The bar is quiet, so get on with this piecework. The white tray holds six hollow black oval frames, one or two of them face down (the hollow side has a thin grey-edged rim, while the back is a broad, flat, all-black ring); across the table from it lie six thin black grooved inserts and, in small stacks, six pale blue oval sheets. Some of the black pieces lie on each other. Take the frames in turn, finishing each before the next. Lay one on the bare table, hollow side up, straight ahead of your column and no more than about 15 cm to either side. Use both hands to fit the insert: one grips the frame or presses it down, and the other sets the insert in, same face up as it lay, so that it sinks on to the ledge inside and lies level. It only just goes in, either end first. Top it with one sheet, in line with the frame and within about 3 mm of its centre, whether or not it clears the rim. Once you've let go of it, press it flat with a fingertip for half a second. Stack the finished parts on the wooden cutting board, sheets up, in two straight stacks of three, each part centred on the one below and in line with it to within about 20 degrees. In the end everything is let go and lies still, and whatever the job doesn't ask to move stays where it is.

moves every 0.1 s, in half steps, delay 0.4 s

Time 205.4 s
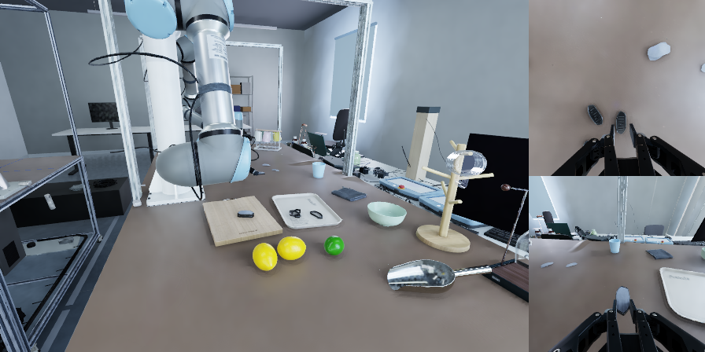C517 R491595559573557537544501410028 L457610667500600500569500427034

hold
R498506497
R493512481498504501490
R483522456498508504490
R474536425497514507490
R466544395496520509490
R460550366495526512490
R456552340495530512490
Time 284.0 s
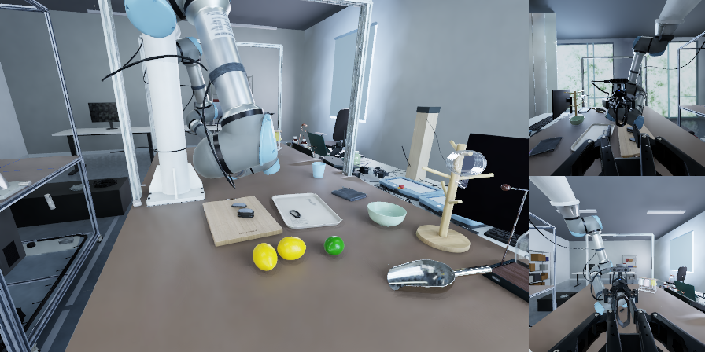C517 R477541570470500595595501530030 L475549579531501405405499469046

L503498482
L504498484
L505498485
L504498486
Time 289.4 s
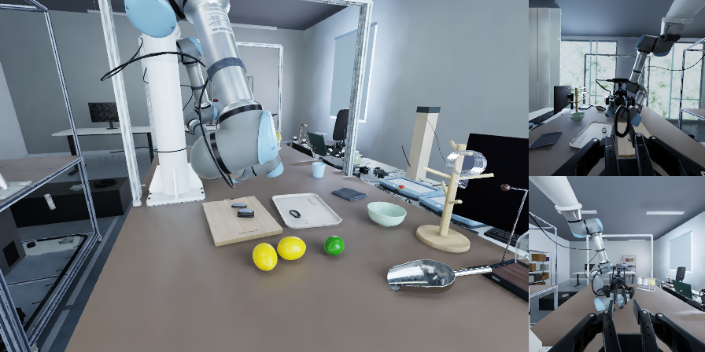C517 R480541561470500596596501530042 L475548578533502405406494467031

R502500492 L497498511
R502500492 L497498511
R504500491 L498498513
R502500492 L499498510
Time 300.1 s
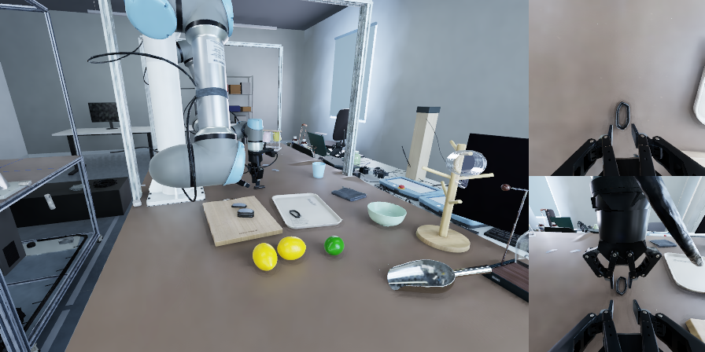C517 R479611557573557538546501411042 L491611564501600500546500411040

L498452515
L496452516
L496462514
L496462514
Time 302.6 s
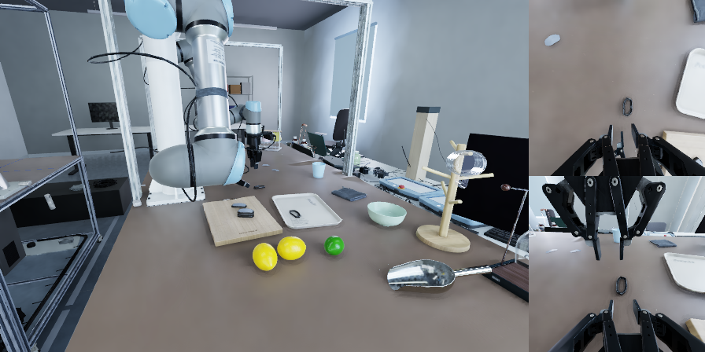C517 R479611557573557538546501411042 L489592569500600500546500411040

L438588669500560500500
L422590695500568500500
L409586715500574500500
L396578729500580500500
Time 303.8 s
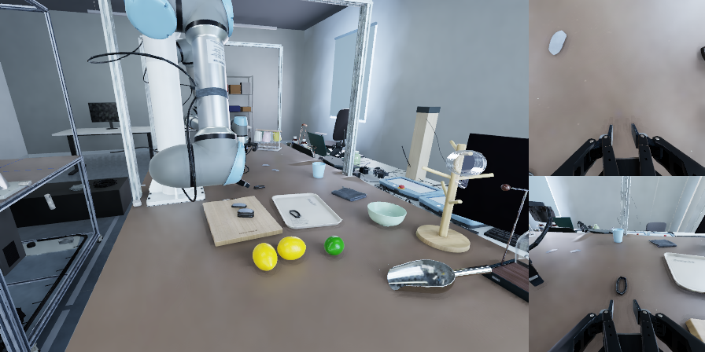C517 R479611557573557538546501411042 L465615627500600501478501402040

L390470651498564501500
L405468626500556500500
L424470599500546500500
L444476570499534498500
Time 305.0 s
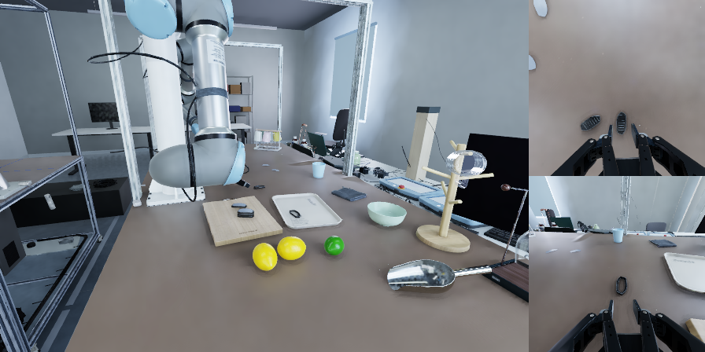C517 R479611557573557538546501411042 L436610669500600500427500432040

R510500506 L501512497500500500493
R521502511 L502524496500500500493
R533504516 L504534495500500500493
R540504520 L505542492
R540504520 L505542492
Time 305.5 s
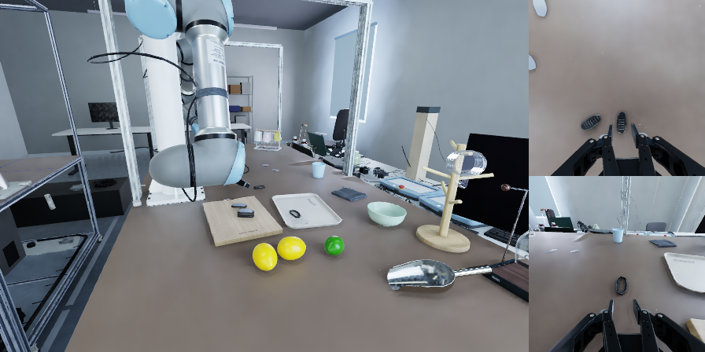C517 R479611557573557538546501411042 L436610669500600500427500432040

R543504521500502500500 L503534493
R543504521 L501526495
R546506522 L502518496
R546506522 L501514497
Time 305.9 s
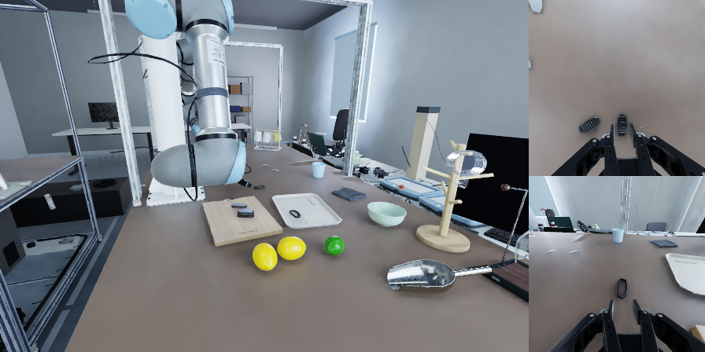C517 R482611559573557538546501411042 L436613669500600500427500432033

R543506521 L501510497
R533514516 L501508497
R522524510 L501508497
R513524506 L501506497
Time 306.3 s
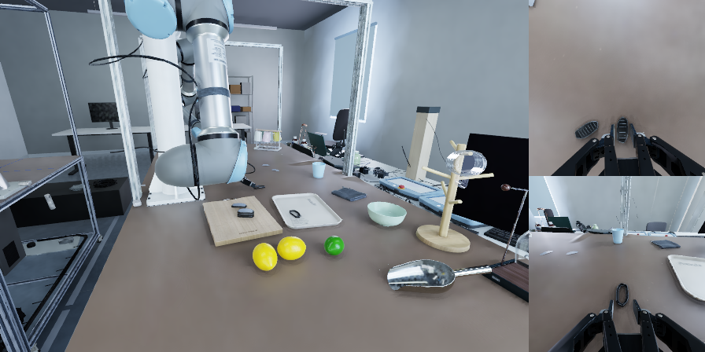C517 R488612562573557538545501411042 L436616669500600500427500432033

R509520504 L501504497
R505514501500502500460 L501502497499500498466
R504508502500502500460 L501502497499500498466
R503504501500502500460 L501502497500500500466
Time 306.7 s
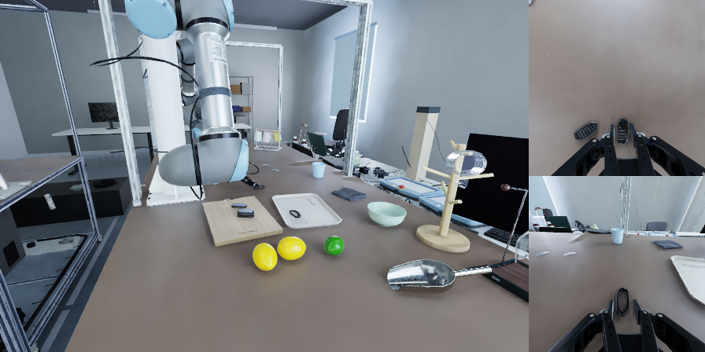C517 R491614563573557537545501411042 L436617669500600500427500432033

hold
R502502499500500500472 L498502501500500500479
R502502499500500500472 L498500501500500500479
R502502499500500500472 L498492501500500500479
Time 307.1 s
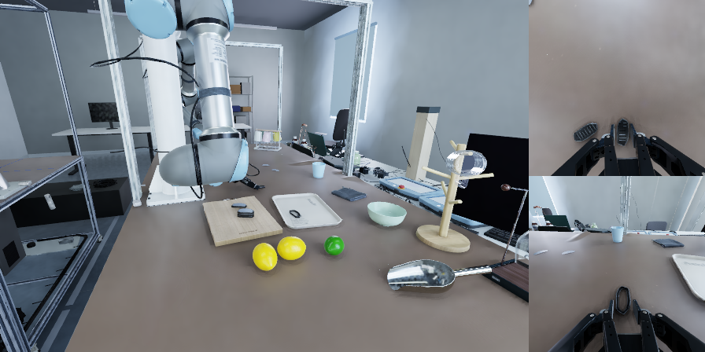C517 R491616564573557537545501411029 L437617668501600500426500432021

L498482501
L499470498
L502460496
L506454494
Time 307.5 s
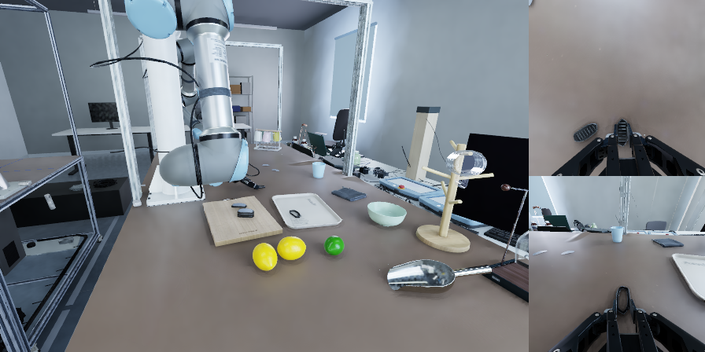C517 R492616564573557537545501410029 L437617668501600500427501432021

L508452493
L507450491
L506458494
L506458494
L508458493
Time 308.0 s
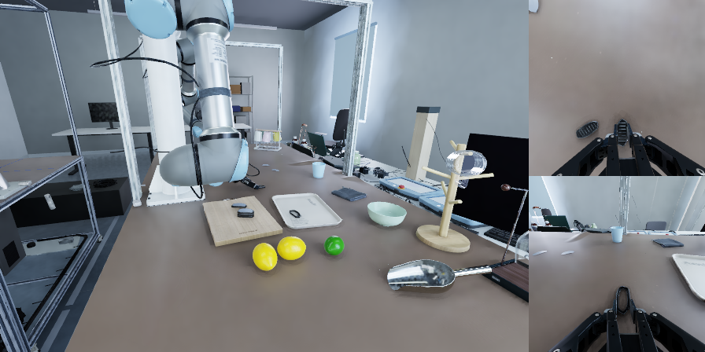C517 R492616564573557537544501410029 L437614668500600500426500432021

L508456493
L508456493
L508458493
L506460494
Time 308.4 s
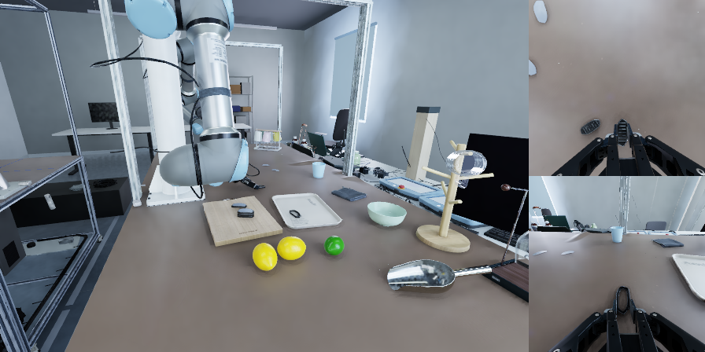C517 R492616564573557537544501410029 L437608666500600500426500432021

L504466495
L504468495
L504472495
L504472495
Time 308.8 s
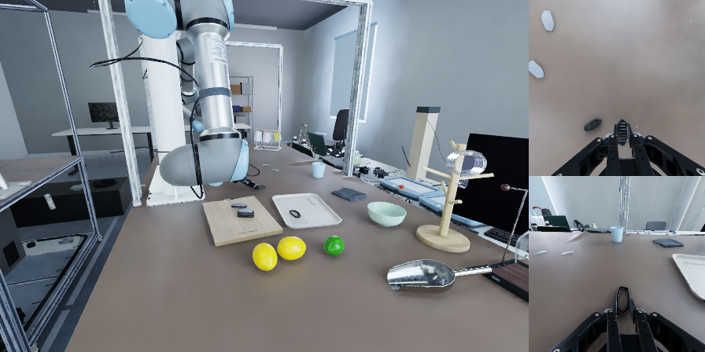C517 R492616564573557537544501410029 L438603665500600500427500432021

L505474497
L505476497
L505478497
L505480497
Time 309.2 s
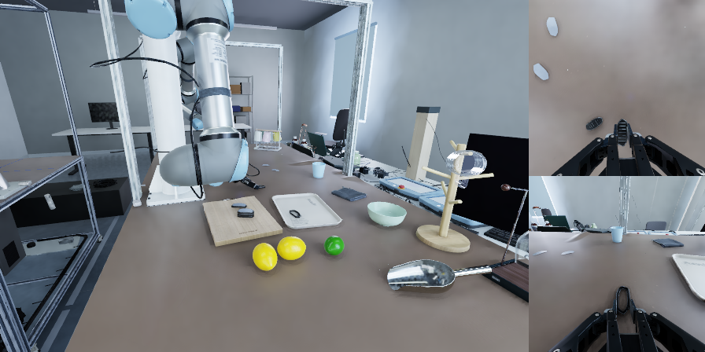C517 R492616564573557537544501410029 L438600665500600500427500432021

L502482496
L502482496
L503484498
L503486498
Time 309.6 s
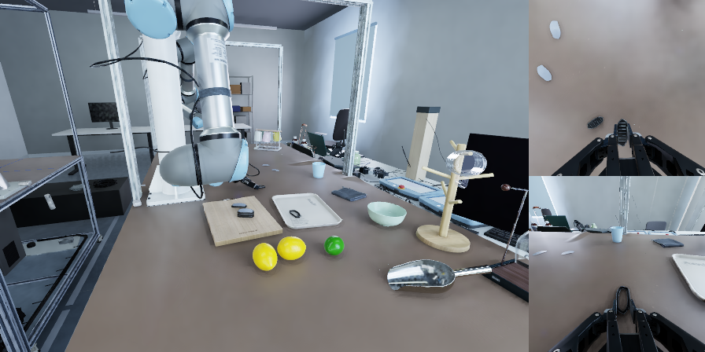C517 R492616564573557537544501410029 L439598664500600500427500432021

L503486498
L503488498
L503488498
L503488498
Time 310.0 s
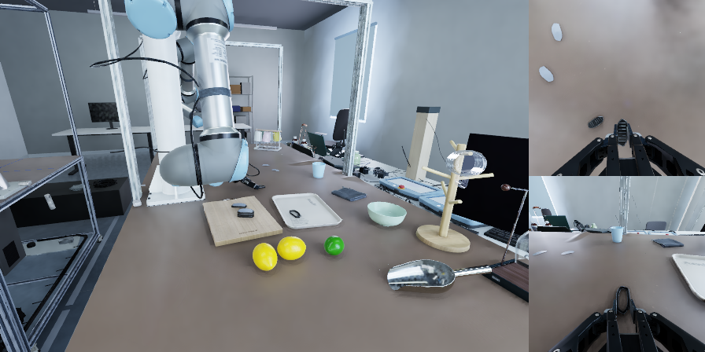C517 R492616564573557537544501410029 L439596664500600500427500432021

L503488498
L502488499
L502488499
L502488499
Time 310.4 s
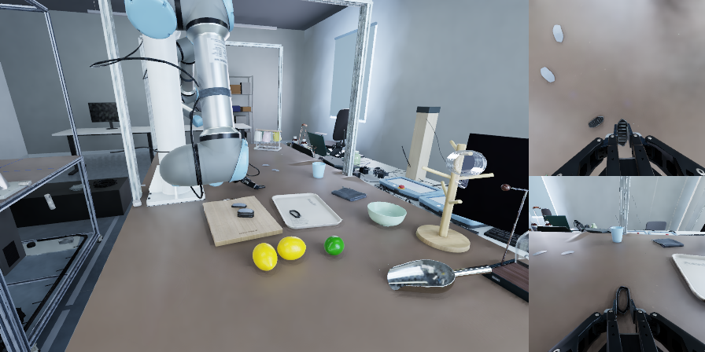C517 R492616564573557537544501410029 L439595664500600500427500432021

L502488499
L502488499
L502490499
L502492499
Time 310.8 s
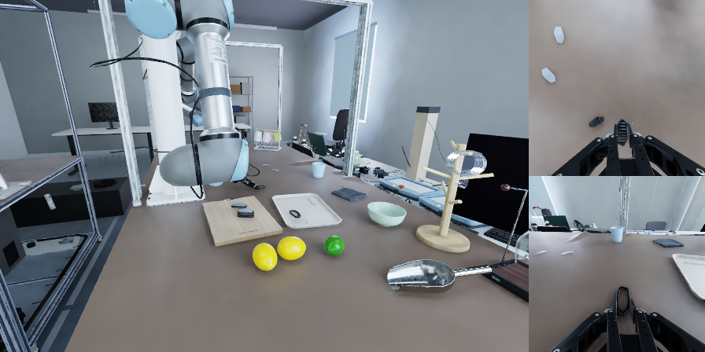C517 R492616564573557537544501410029 L439594663500600500427500432021

L503494501
L503494501
L503496501
hold
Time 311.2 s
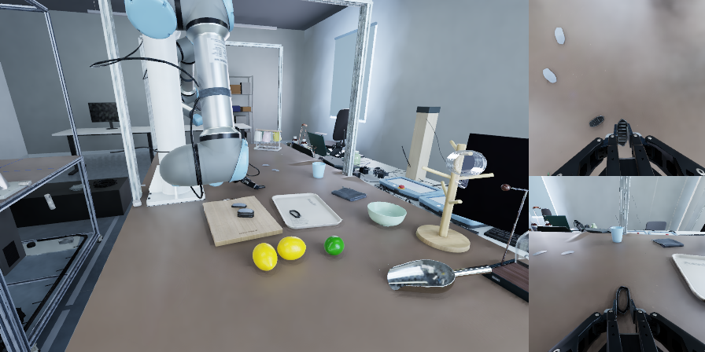C517 R492616564573557537544501410029 L439593663500600500427500432021

hold
hold
hold
hold
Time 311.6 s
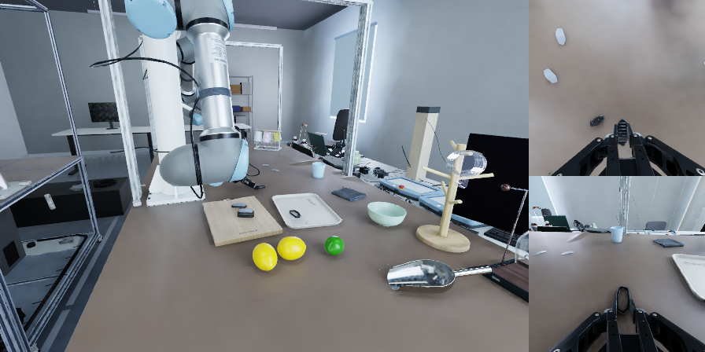C517 R492616564573557537544501410029 L440592663500600500427500432021

L502504496
L512514488500492500490
L527528475500484500490
L547546458500472500490
L567562437500460500490
L587574416501450502490
L605582394501440502490
L619584371501432502490
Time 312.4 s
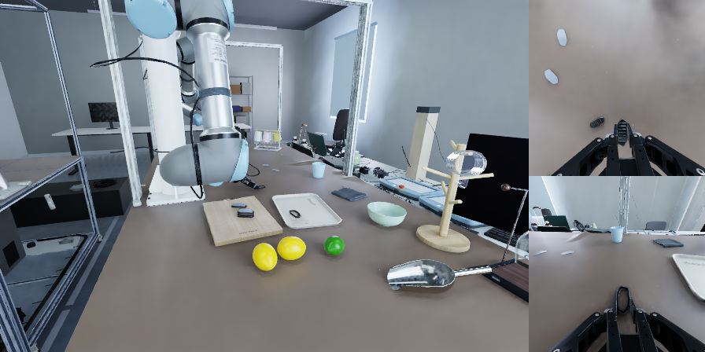C517 R492616564573557537544501410029 L442594661501600500429500429021

L631584348500426500490
L637578328500420500490
L642568309500416500490
L643556294500414500490
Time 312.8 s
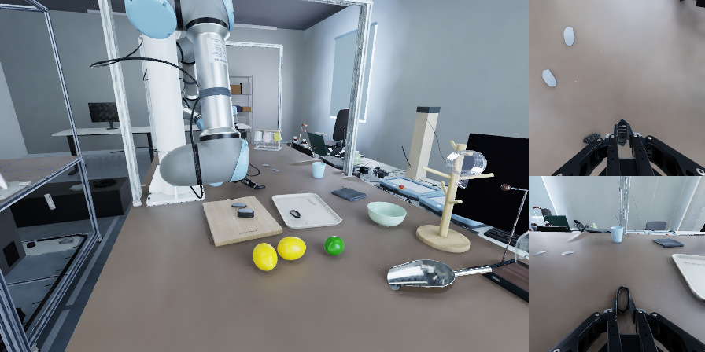C517 R492616564573557537544501410029 L453603651500600500446500416021

L640540285500414500490
L634524279500414500490
L625508279500418500490
L613494287500422500490
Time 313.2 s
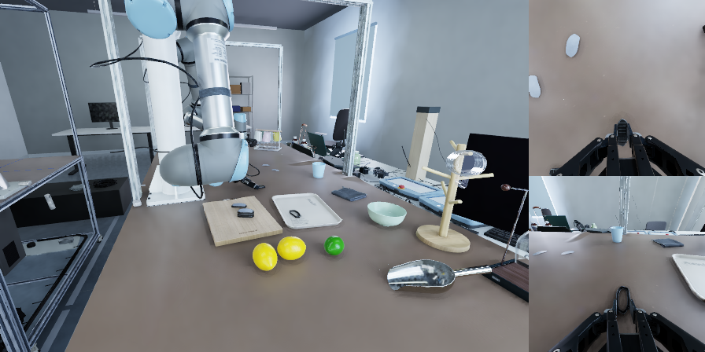C517 R492616564573557537544501410029 L468611633500600500472500404021

L600484299500428500490
L585476317500434500490
L570474340500444500490
L554474371500454500490
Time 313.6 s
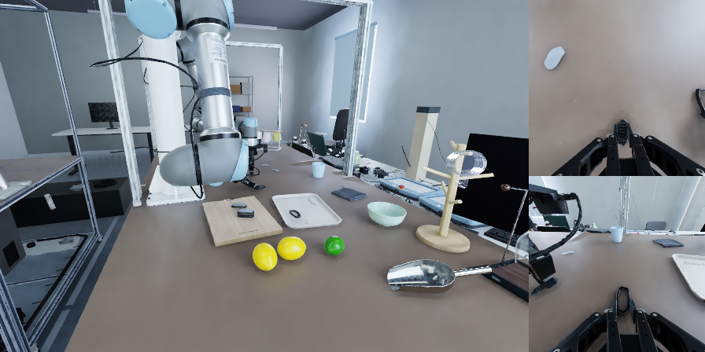C517 R492616564573557537544501410029 L486615604500600500512500401021

L539480405500466500490
L522486438500478500490
L512494465500488500490
L505498481
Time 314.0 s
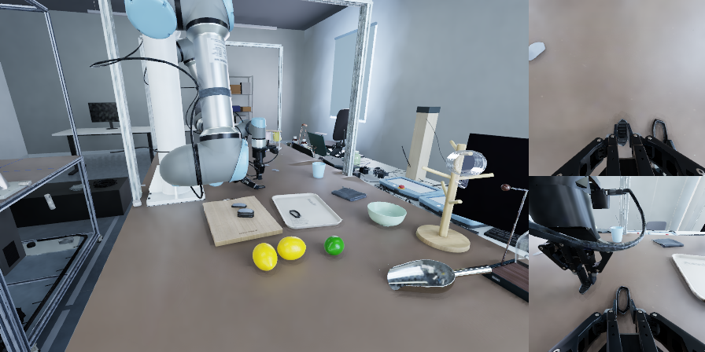C517 R492616564573557537544501410029 L496612583501600500537500407021

L501500490
L499502494
L498502497
L496502498
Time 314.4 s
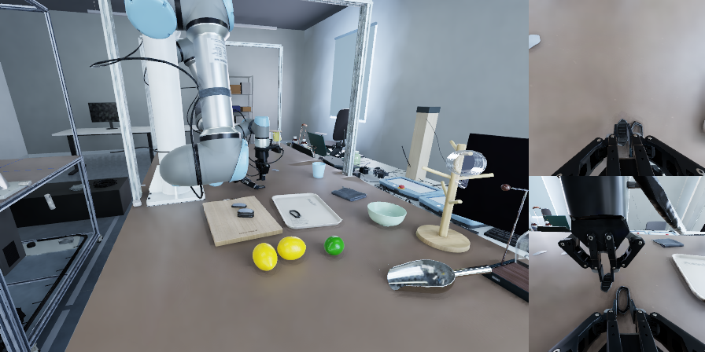C517 R492616564573557537544501410029 L499610576501600500545500411021

hold
hold
hold
hold
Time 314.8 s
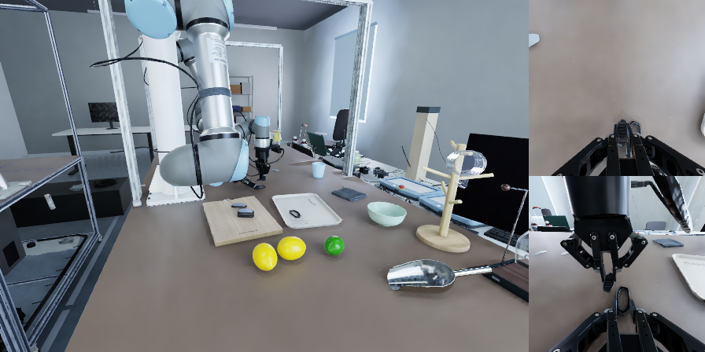C517 R492616564573557537544501410029 L499610576501600500546500411021

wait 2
L498504489
L497506479
L495510468
L494512462
L494512459
L494512462
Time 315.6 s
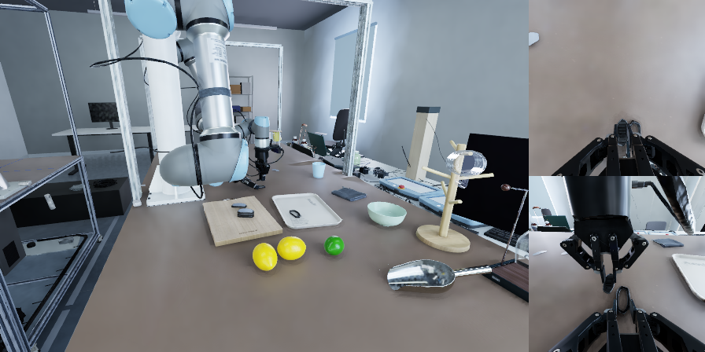C517 R492616564573557537544501410029 L499610575501600500546500411021

L495510464
L493510469
L492514475
L492516479
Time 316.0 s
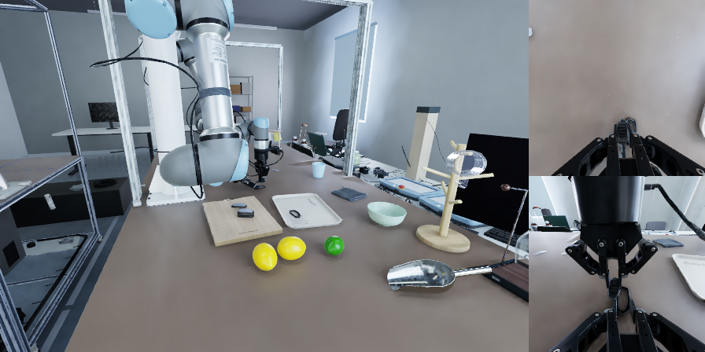C517 R492616564573557537544501410029 L498611571501600500546500411021

L493514483
L498514492
L500512493
L501512495
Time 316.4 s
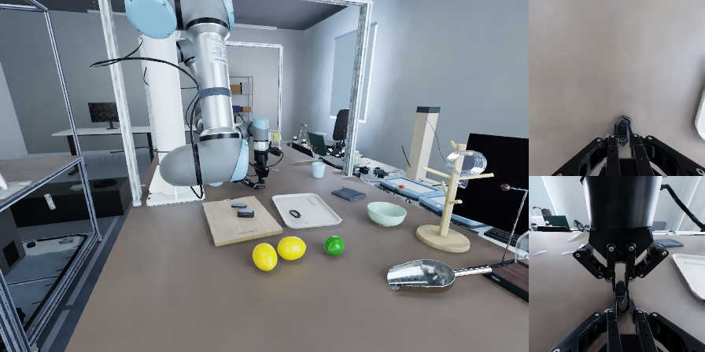C517 R492616564573557537544501410029 L498612568501600500546500411021

L501510497
L501506497
L502504499
hold
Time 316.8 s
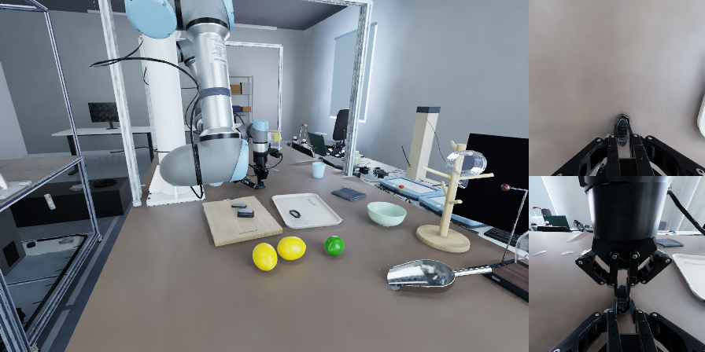C517 R492616564573557537544501410029 L497614566501600500546500411021

hold
L501500497500500500514
L501500497500500500508
L502498499500500500508
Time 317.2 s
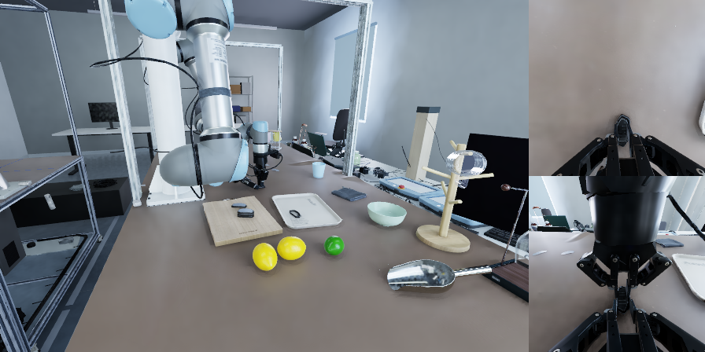C517 R492616564573557537544501410029 L497615566501600500546500411021

L500500500500500500508
L500496500
L500492500
L500490500500500500470
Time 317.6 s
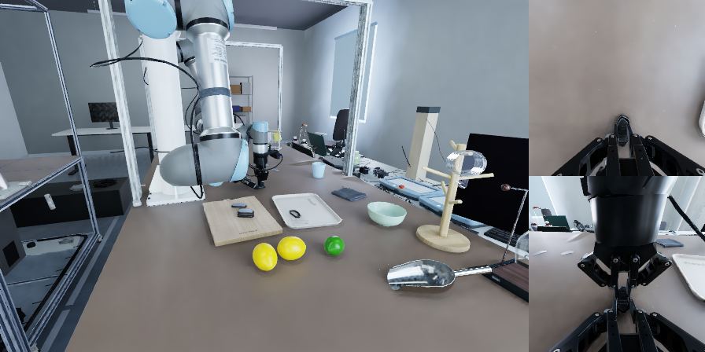C517 R492616564573557537544501410029 L497615566501600500546500411025

L500490500500500500470
L500492500500500500470
L501494502
L501498502500500500484
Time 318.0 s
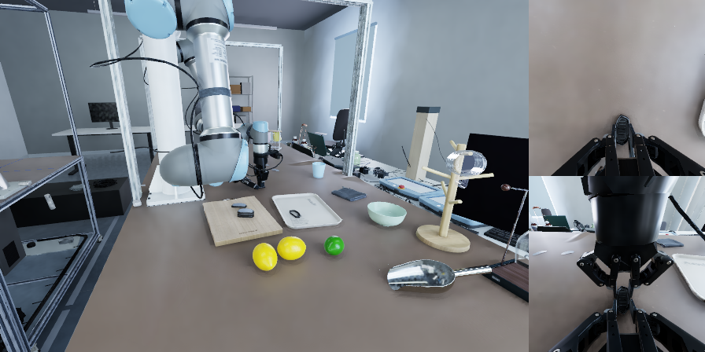C517 R492616564573557537544501410029 L497615566501600500546500411029

L502502499
L502506499
L503508498
L503510498
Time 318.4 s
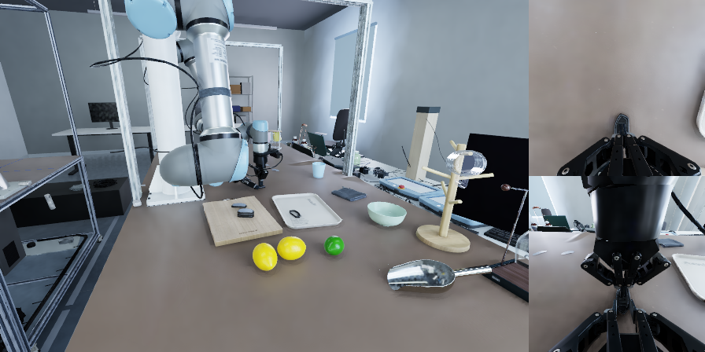C517 R492616564573557537544501410029 L497614566501600500546500411000

L504510495500502500500
L502508496
L501506497
L497506499
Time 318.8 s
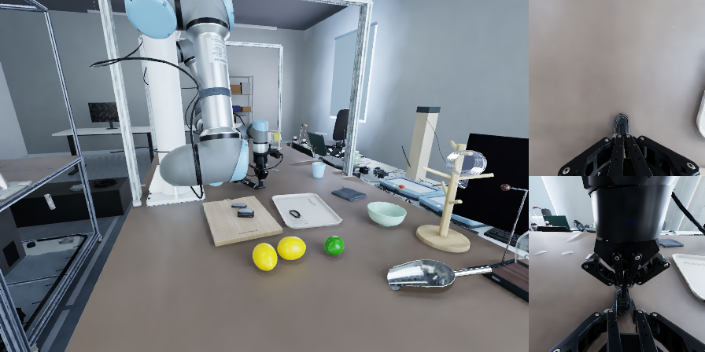C517 R492616564573557537544501410029 L497615566501600500546500411000

L497508502
L497508502
L495508503
L493510504
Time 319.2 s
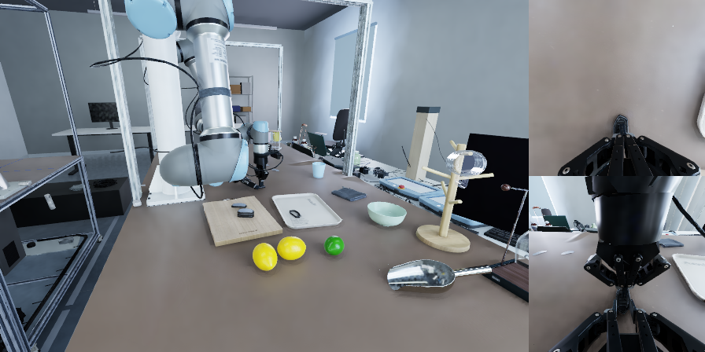C517 R492616564573557537544501410029 L498615565501600500545500411000

L494512506
L494512506
L493510504
L495508503
L495508503
L497506502
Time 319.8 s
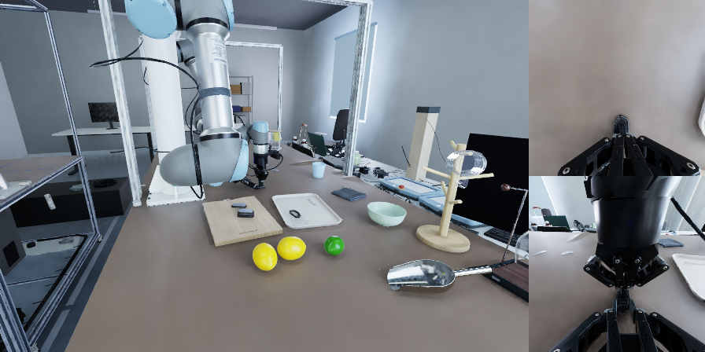C517 R492616564573557537544501410029 L498616566501600500545500411000

L497506502
L497504502
L497504502
L498504501
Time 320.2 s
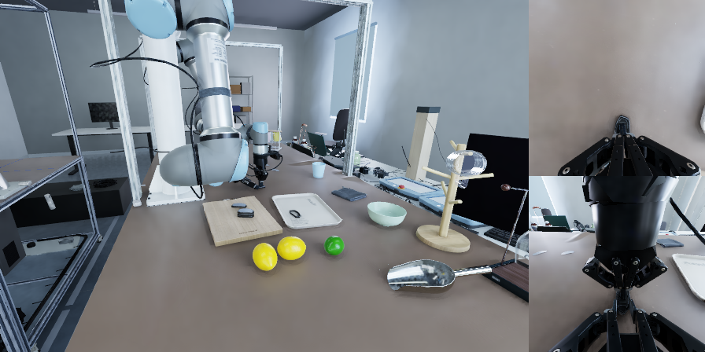C517 R492616564573557537544501410029 L497616566501600500545500411000

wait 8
L498492501
L499482498
L500470500501500502534
L501460502501500502534
L504452502500500500534
L508452505500500500533
L508464505500500500520
L508474505500500500506
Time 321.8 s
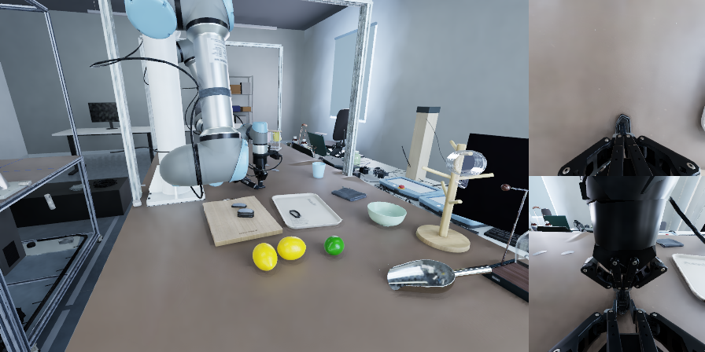C517 R492616564573557537544501410029 L496615566500600500545500411000

L507484503
L505490501
L505492501
L505494501
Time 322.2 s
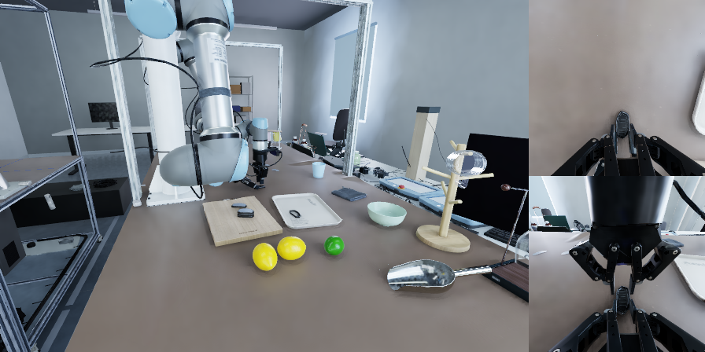C517 R492616564573557537544501410029 L497611566500600500545500411034

L505494501
L503496501
L502496499
hold
hold
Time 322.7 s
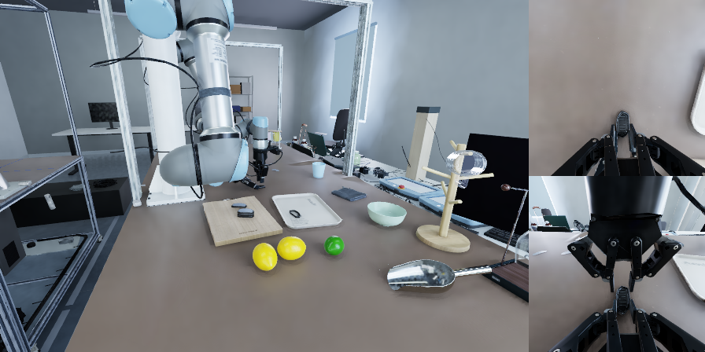C517 R492616564573557537544501410029 L497610567500600501545501411033

hold
hold
L502502503
L508504518500506500500
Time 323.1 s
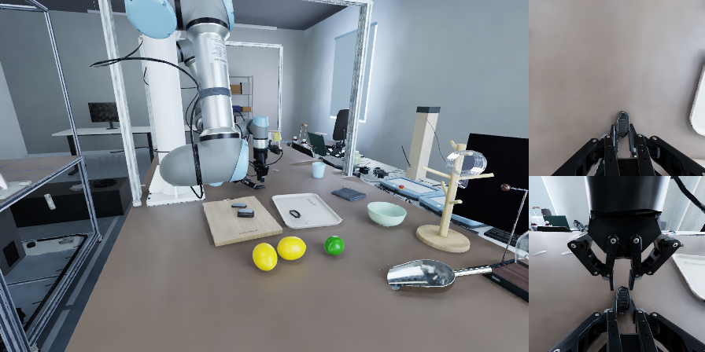C517 R492616564573557537544501410029 L497609567500600500545500411033

L517508541500516500500
L530510570500526500500
L541516601501536502500
L550516628501544502500
L559516654501552502500
L562516675503560501500
L565514692503566501500
L562512703501570502500
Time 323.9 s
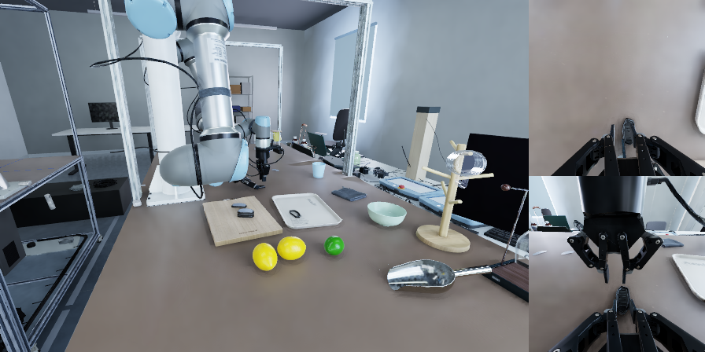C517 R492616564573557537544501410029 L501610573500600500536500407033

L560508711501570502500
L554504712500570500500
L548500711500570500500
L541496703500566500500
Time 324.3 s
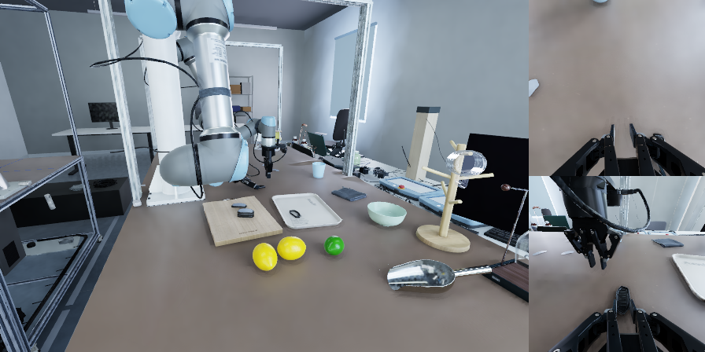C517 R492616564573557537544501410029 L508611593500600501513501401033

L535494688498562501500
L528492672498556501500
L520492648498550501500
L514494622500540500500
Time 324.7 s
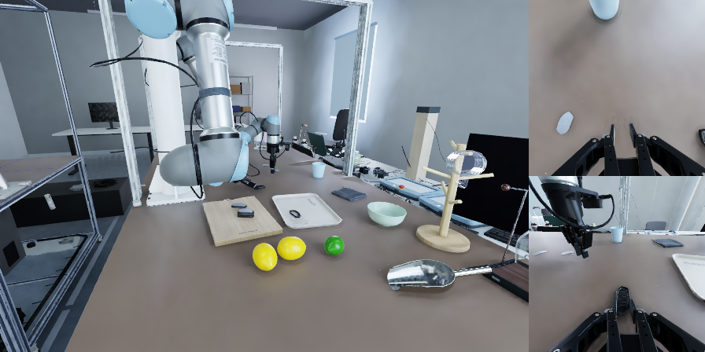C517 R492616564573557537544501410029 L516611620500600501480501402033

L507496591500530500500
L503498561500518500500
L501500537500510500500
L499502522
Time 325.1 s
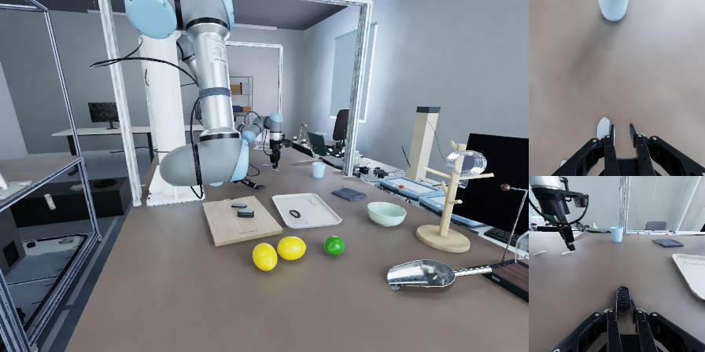C517 R492616564573557537544501410029 L519610638500600500460500408033

L498502513
L498502508
L499502505
hold
